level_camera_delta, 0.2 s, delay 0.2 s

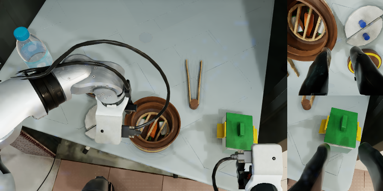R 233 566 124, 12 62 78, 99 -14 -4, 34. L -52 541 224, 5 99 10, -99 4 9, 24. Camera 681, 0 90 44, 100 0 0

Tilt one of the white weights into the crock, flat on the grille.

R500500500500500500501 L462535502494473497501
